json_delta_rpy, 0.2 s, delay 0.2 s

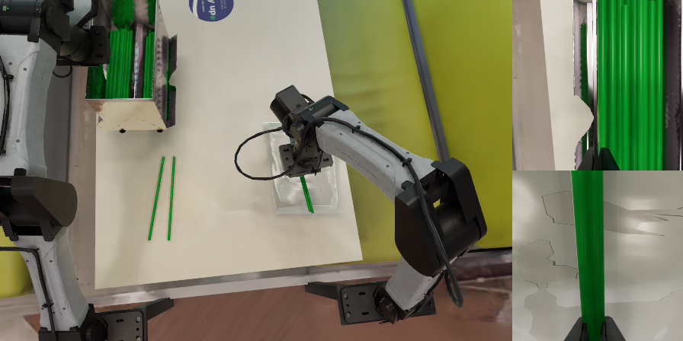R 303 -156 44, -7 -4 -100, 11 -99 3, 9. L 541 256 182, 40 -2 -92, -6 -100 0, 3. Camera 91 11 832, 27 -8 -96, -10 -99 5

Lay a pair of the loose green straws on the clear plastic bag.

{"right": {"position": {"x": 1.2, "y": -13.3, "z": -3.2}, "rotation": {"roll": -0.1, "pitch": 0.2, "yaw": -0.1}, "grip": 0.04}, "left": {"grip": 0.00}}
